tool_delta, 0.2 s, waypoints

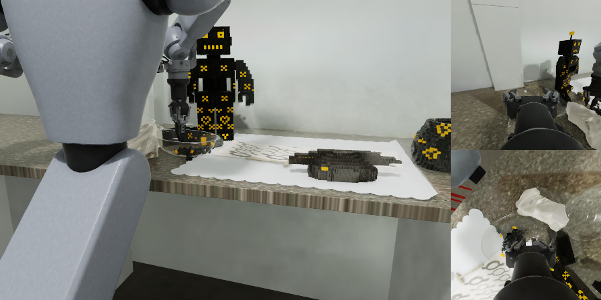R -141 232 1089, 1 100 -1, -49 1 87, 19. L -464 49 1199, 50 29 81, 85 1 -53, 90. Camera 270, 0 24 97, 100 0 0

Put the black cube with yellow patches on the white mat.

R480500459499501500499
